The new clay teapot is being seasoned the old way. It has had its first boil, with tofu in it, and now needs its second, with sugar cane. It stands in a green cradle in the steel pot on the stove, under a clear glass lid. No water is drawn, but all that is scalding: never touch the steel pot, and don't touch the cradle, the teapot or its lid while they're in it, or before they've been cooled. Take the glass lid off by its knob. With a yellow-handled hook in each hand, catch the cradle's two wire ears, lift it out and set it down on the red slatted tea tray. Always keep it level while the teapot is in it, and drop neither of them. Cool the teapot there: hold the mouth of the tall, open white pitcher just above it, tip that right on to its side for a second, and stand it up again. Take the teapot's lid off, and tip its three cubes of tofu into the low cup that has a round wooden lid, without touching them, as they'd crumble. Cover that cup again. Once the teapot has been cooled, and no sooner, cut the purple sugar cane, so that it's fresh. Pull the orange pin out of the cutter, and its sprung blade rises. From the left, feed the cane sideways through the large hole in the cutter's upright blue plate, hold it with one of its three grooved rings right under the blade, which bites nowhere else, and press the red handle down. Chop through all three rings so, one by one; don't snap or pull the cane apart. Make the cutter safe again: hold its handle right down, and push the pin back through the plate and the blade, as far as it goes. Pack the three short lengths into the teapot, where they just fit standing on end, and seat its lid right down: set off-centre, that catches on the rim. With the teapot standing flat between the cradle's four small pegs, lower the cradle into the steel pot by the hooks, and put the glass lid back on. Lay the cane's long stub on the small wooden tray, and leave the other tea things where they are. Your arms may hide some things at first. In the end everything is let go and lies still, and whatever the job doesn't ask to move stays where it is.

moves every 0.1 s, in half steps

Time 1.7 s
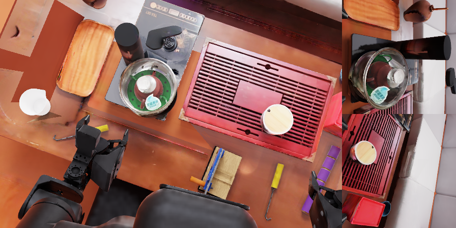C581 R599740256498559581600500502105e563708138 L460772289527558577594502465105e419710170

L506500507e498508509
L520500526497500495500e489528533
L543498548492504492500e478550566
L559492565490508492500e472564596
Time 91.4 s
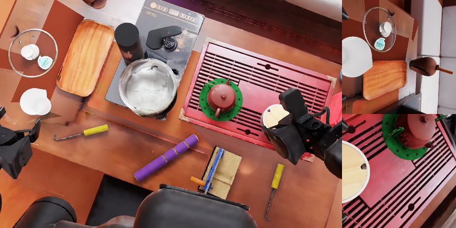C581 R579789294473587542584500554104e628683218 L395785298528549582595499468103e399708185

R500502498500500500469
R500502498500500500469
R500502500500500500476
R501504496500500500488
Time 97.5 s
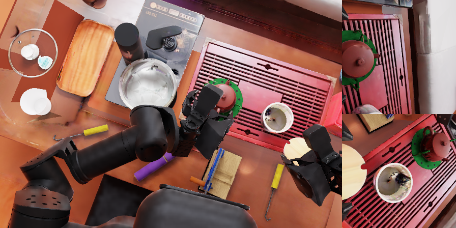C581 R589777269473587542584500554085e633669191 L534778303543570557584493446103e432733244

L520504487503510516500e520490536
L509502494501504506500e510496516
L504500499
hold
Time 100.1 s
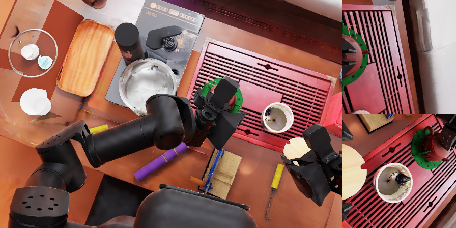C581 R589777269473587542584500554085e633669191 L542783309540572557582500442011e440730255

L500500498500500500489
L500500498500500500489
L500486500
L500472500
L503472514
L506478527
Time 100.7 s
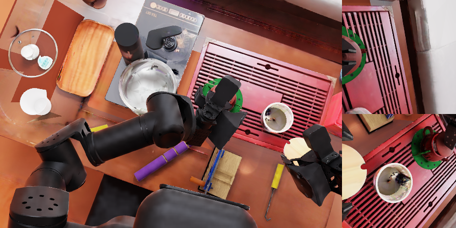C581 R589777269473587542584500554085e633669191 L542780309540572556581500442011e440730255

L517488547
L527494564
L519496557e524476542
L515498558e524474542
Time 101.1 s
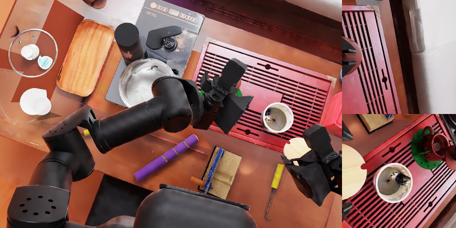C581 R589777269473587542584500554085e633669191 L546778321541572556581500442011e446726262

L520502563
L523498569
L521506565
L519516559
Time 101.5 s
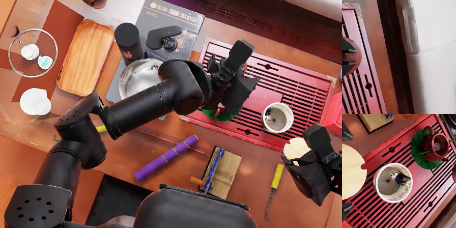C581 R589777269473587542584500554085e633669191 L551779333541572556581500442011e453722269

L512530543
L506538527e522482518
L501544512e515488511
L499542506
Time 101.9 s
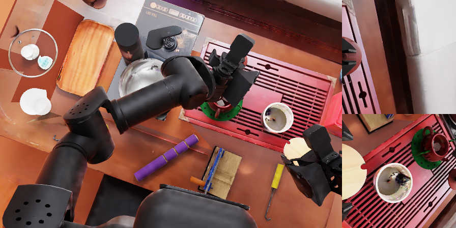C581 R589777269473587542584500554085e633669191 L553787338540572557582500442011e458719271

L500536500
L498528500
L498524498
L502514498
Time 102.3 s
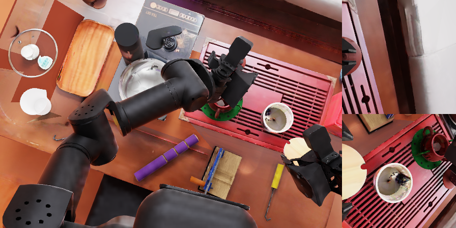C581 R589777269473587542584500554085e633669191 L553791339540572557582500442011e460719270

L502512498
L502512498e502492508
L500514498e502492510
L497512503
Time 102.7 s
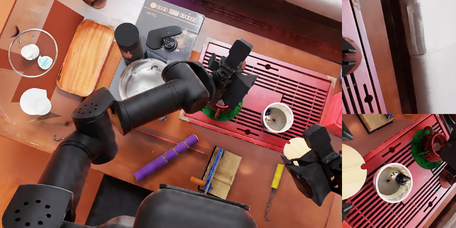C581 R589777269473587542584500554085e633669191 L553794338540572556581500442011e461718271

L498512502
L502508500
L502504500
hold
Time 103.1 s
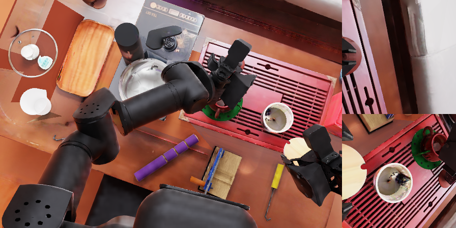C581 R589777269473587542584500554085e633669191 L553796338540572557582500442011e462718271

hold
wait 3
L502500500500502500524
L500500500500502500524
L498500500500500500520
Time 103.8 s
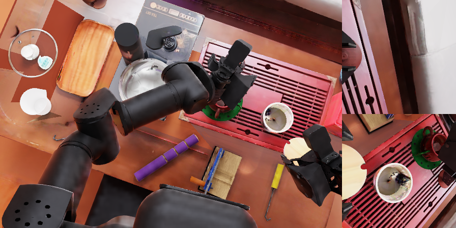C581 R589777269473587542584500554085e633669191 L553796338541572556581500442028e462718271

L498500500500500500506
hold
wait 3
L500480500
L500462500
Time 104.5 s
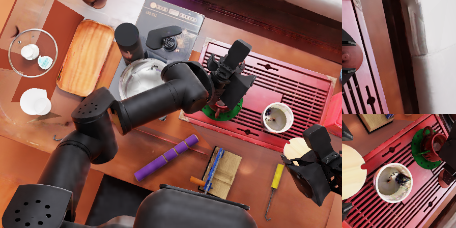C581 R589777269473587542584500554085e633669191 L552794337540572556581500442034e460719271

L501452496502498498500
L499454486503496497500
L492460463505494495500
L485464442507494494500
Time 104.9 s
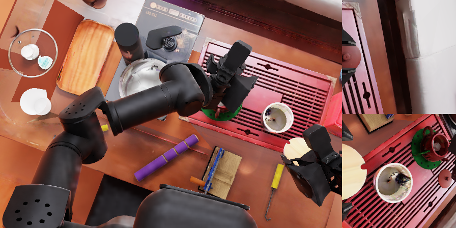C581 R589777269473587542584500554085e633669191 L550785334539569561584502445034e453720271

L491478453505496495500
L493476452505496495500e467510489
L484470446509492494500e460512484
L483472432509492494500
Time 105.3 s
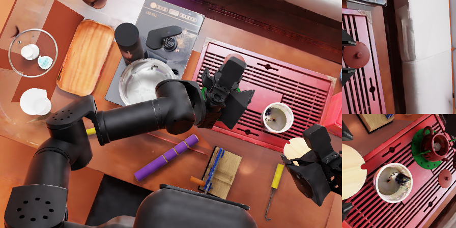C581 R589777269473587542584500554085e633669191 L546779324537564567587502450034e445723267

L485480425509492494500
L481486426509492494500
L484496436507494494500
L484508438507492494500
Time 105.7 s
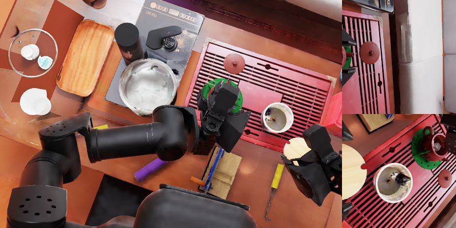C581 R589777269473587542584500554085e633669191 L543776313536559573589502455034e439727260

L479516435509490494500
L481522435507492496500
L482528438505492497500
L483528444507492494500
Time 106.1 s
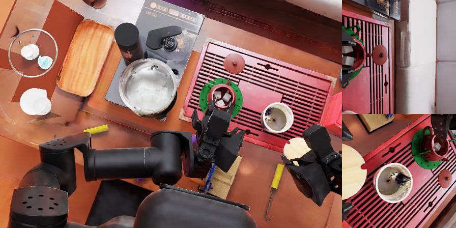C581 R589777269473587542584500554085e633669191 L539780301532551580593501463034e436732251

L484532448505494497500
L487528458504496499500
L492518473
L495514477502498498500
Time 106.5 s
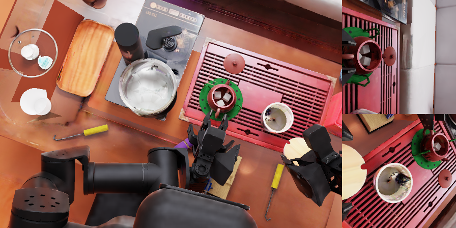C581 R589777269473587542584500554085e633669191 L536784294530549582594501465034e436734245

L496510480502496498500
L495514479502496500500
L497510484
L497510484
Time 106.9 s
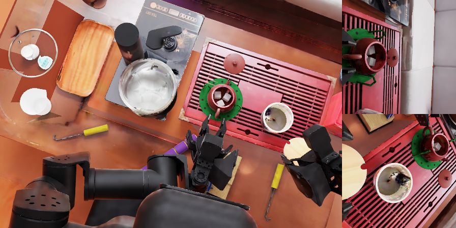C581 R589777269473587542584500554085e633669191 L535786290529547584594501467034e436735242

L497506486500498498500
L497506486
L497508486502498500500
L500506490
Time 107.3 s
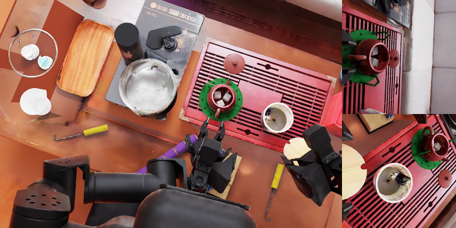C581 R589777269473587542584500554085e633669191 L534787288528545584595500468034e436735240

L501504494
hold
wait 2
L507510515e510504490
L518532545e531510473
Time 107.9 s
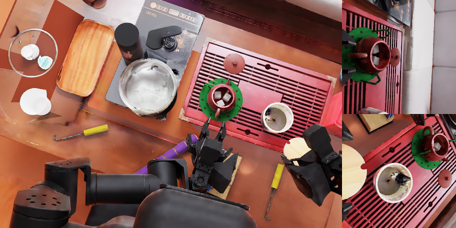C581 R589777269473587542584500554085e633669191 L536788290529545584594500467034e437736239

L514540552e534510470
L497528531e519506483
L493512508
hold
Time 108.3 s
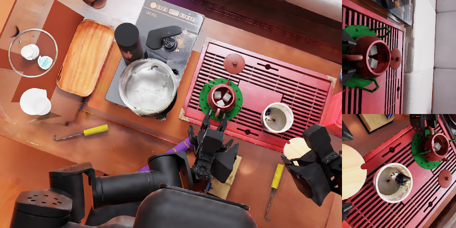C581 R589777269473587542584500554085e633669191 L537793295528545585595500468034e441737236

hold
hold
L502500500500500500465
L502500500500500500465
L500500500500500500477
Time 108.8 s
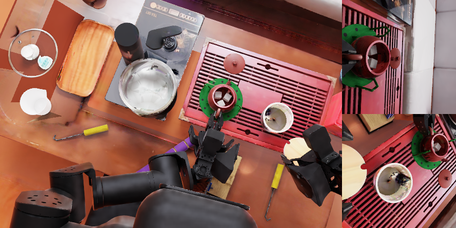C581 R589777269473587542584500554085e633669191 L537793295528545585595500468008e441737235

L498500500500500500492
L498500500500500500492
L498502500500500500492
L498474500
L500446500
L505414503
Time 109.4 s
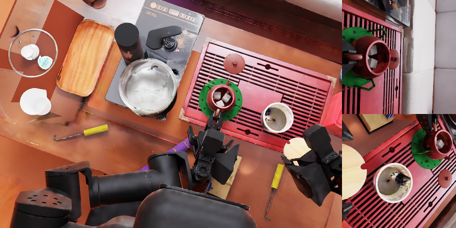C581 R589777269473587542584500554085e633669191 L536787294527547584595501468008e438736237

L508396507
L510420510506504499492
L516452509508510500492
L521480510512522508492
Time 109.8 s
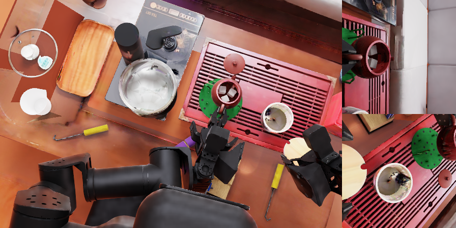C581 R589777269473587542584500554085e633669191 L538775296530545584594503466008e436735240

L529488512517530513492
L530490516520532514492
L530492514518532515492
L528492514518532515492
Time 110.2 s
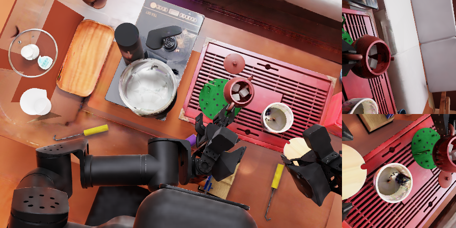C581 R589777269473587542584500554085e633669191 L544774298547539580581518444008e434732249

L530490514519532512492
L530492514519530512492
L528494514518530515492
L528492514518532515492
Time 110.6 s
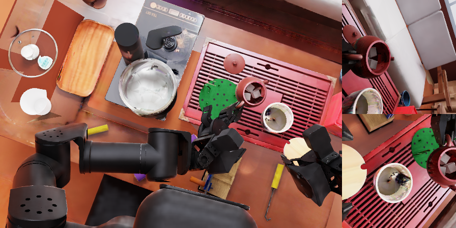C581 R589777269473587542584500554085e633669191 L550774299561535571563533430008e434728258

L528492516519532512492
L530492516519532512492
L528494514520530514492
L528492514520530514492
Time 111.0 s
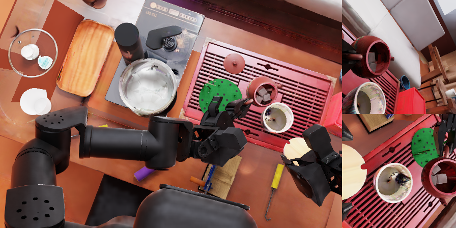C581 R589777269473587542584500554085e633669191 L556773302573533560542548423008e435723266

L530492514518532515492
L530490514520532514492
L530490514521530512492
L527492512521530514492
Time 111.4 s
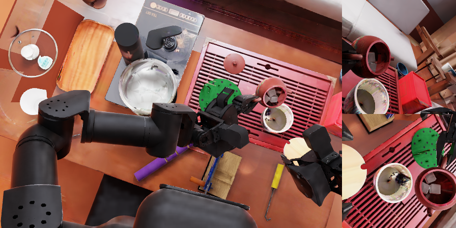C581 R589777269473587542584500554085e633669191 L561773304581534548521560422008e437717273

L525492511524528515492
L521488512528524514492
L520490508528522514492
L514492507530518514492
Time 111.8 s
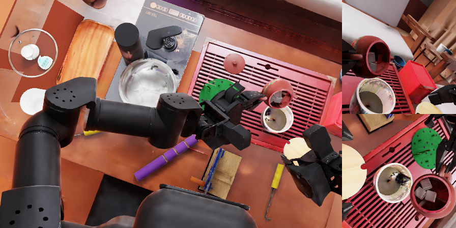C581 R589777269473587542584500554085e633669191 L565772305585536539498576435008e442711279

L510490506534516513492
L509490502534516515492
L512490499532516515492
L514488497534516513492
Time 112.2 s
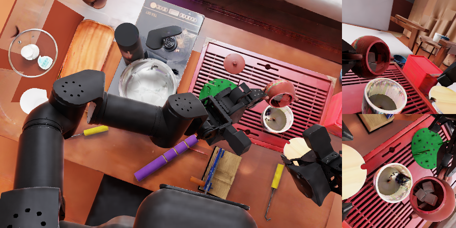C581 R589777269473587542584500554085e633669191 L566771306585536539483588456008e445707283

L512490497534514513492
L511492495532514515492
L513490493534516515492
L513490493534516515492
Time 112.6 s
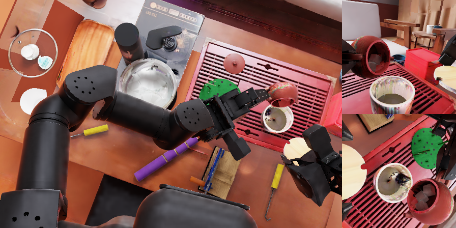C581 R589777269473587542584500554085e633669191 L568770306585536539469593480008e450703286

L510494492534516515492
L512492491534516513492e522488505
L512494491532514513492e521492503
L512494489532514515492
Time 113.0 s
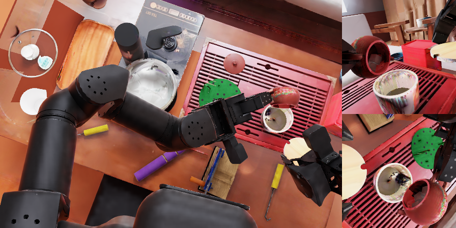C581 R589777269473587542584500554085e633669191 L570769304585537539458591506008e455700287

L514492489534516515492
L514490489534516515492
L513494487534516515492e522492499
L512492489536516513492e518498498
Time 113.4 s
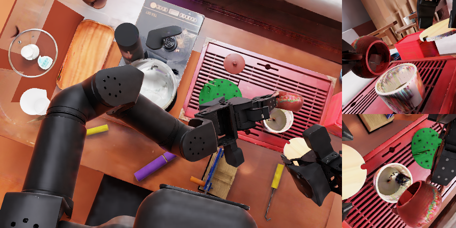C581 R589777269473587542584500554085e633669191 L573768301585536538451581532008e462696288

L508496490534512513492
L509496484532514515492
L511490485534516515492
L510488488534516515492e512492499
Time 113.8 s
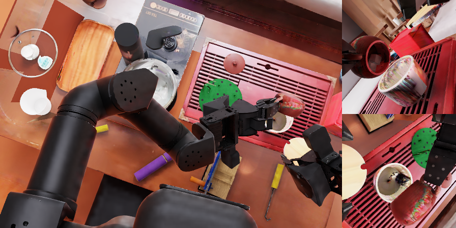C581 R589777269473587542584500554085e633669191 L575767298585536538447565555008e467693288

L510490488534514515492e498502498
L503492497520506508492
L505494493515506505492
L506494490518508508492
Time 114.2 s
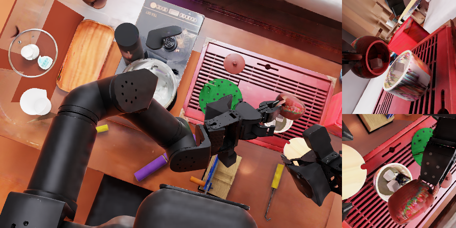C581 R589777269473587542584500554085e633669191 L576766296585536539447551568008e468693288

L508492490518510508492
L505492497513506505492
L505492497515506505492
L507490492518508506492e492504502
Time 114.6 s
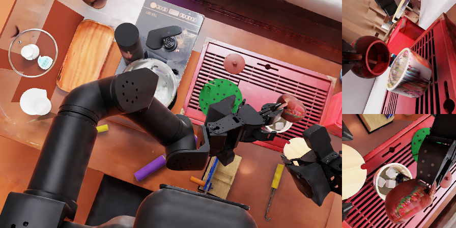C581 R589777269473587542584500554085e633669191 L576765295585536539448542575008e468693288

L507492492516508507492e490504500
L504494499507502503492
L502496502
hold
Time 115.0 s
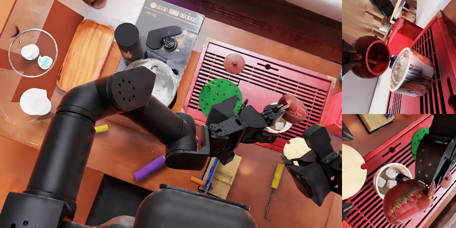C581 R589777269473587542584500554085e633669191 L577764294585536539449535579008e466694288

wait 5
L497500507490496494492
L494504512479492490492
L491508516471488488492
L493506514468486487492e449548485
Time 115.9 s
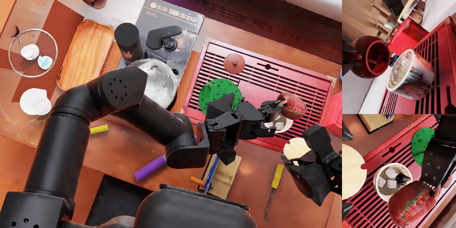C581 R589777269473587542584500554085e633669191 L576765297585536539448550569008e462697287

L492504512466486485492e449550481
L493502514465486483492
L495498513468486485492
L492500510466486485492
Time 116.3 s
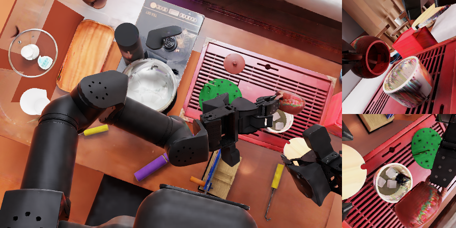C581 R589777269473587542584500554085e633669191 L574765300585536539448568552008e455704284

L492500508466488485492
L492498508468488485492e469530480
L493496508468486485492e470530478
L492498508465484483492
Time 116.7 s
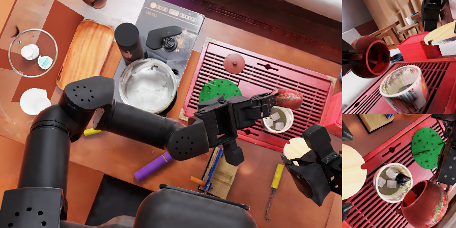C581 R589777269473587542584500554085e633669191 L572765303585536539452584525008e448710281

L491496504467486483492
L488498503469486482492
L488498501469484482492
L485498499469484482492
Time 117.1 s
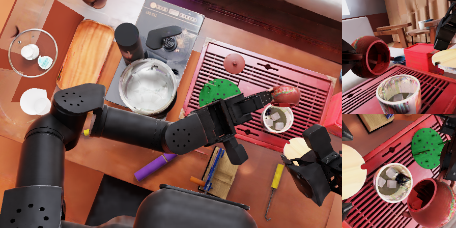C581 R589777269473587542584500554085e633669191 L569765304584535541460592503008e444714277

L485498497471482480492
L483500496473482479492
L481502490473480479492
L477500491473480481492
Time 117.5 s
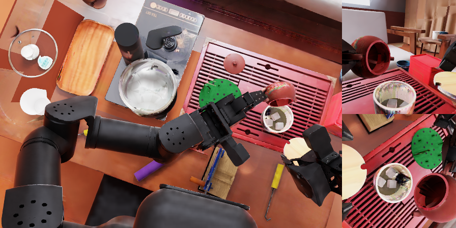C581 R589777269473587542584500554085e633669191 L564766304582532547477595477008e439720270

L479500488473480479492
L479500490475478479492
L479502490475478479492
L479500488475480479492
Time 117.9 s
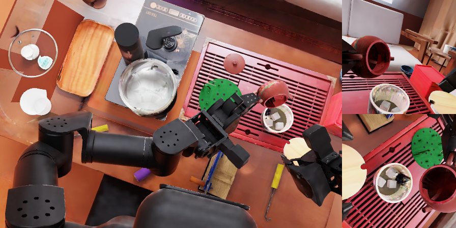C581 R589777269473587542584500554085e633669191 L560766303579529553493591460008e436725263

L477500491473480479492
L477500491473480479492
L478500493475478479492
L478500493475478479492
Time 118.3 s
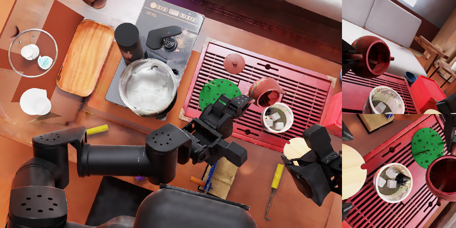C581 R589777269473587542584500554085e633669191 L554767302574529561516580443008e433730254

L477500491475480479492
L479498490475480479492
L477500491475478479492
L479500490475478479492
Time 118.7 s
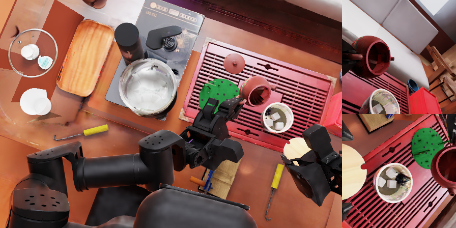C581 R589777269473587542584500554085e633669191 L549768301568531566533568435008e431733245

L481498490475480479492
L482496492474480477492
L480496492474478477492
L480496492475478479492
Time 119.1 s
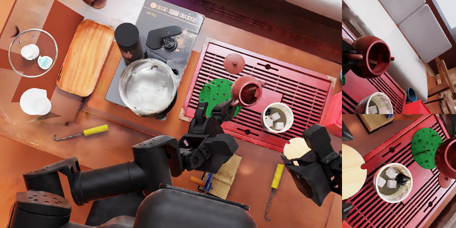C581 R589777269473587542584500554085e633669191 L544769299561535571555546430008e430735235

L480498492475478479492
L480496492474478477492
L480498492474478477492
L478498495477478479492
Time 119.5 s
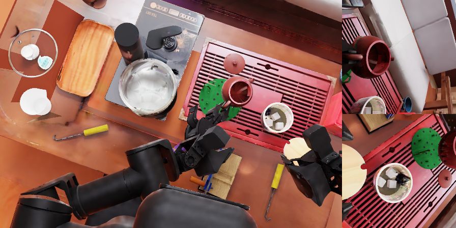C581 R589777269473587542584500554085e633669191 L539770298555540574571525434008e430736225

L478498495477478479492e499500467
L478498493475478479492e497500470
L483502496480482482492
L487510497484486485492
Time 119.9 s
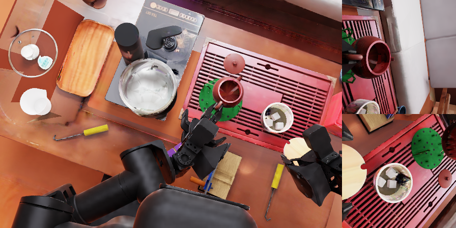C581 R589777269473587542584500554085e633669191 L534771297550545574581505442008e430736219

L493524497492492490492
L499532496497496495492
L501534496
L503522497e497500515
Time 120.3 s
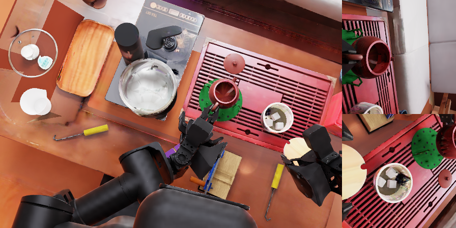C581 R589777269473587542584500554085e633669191 L533778297549545575583501445008e430736217

L505516497e496500517
L506512499
L506510499
L506508499
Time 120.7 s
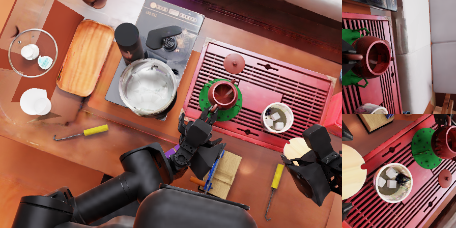C581 R589777269473587542584500554085e633669191 L533782297549546574583501445008e430736219

L508506498
L508506498
L508506498e499500515
L506500499e497500515
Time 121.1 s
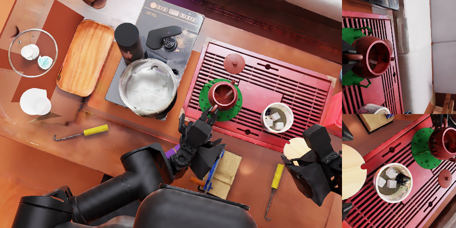C581 R589777269473587542584500554085e633669191 L533784297549546574583501445008e430736220

L506496499
L506494499
L506494499
L504494499
L504494499
L504496501
